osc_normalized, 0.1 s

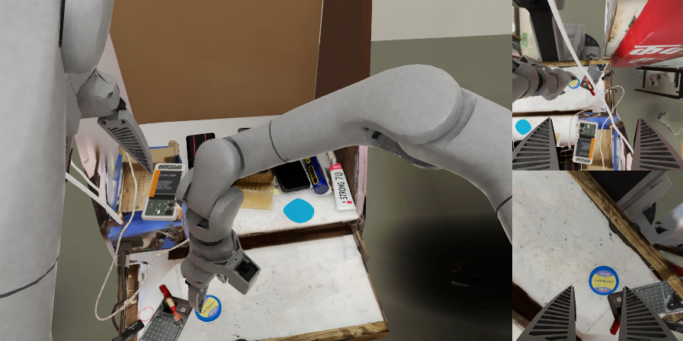R 397 139 64, 9 11 -99, -78 62 0, 70. L 430 265 403, -2 -3 -100, -4 100 -3, 119. Camera -64 49 906, 69 -2 -73, -5 -100 -2

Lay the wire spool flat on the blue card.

[-0.010, 0.003, -0.004, 0.001, 0.001, 0.018, -0.16, 0.000, 0.000, 0.000, 0.000, 0.000, 0.000, -0.98]
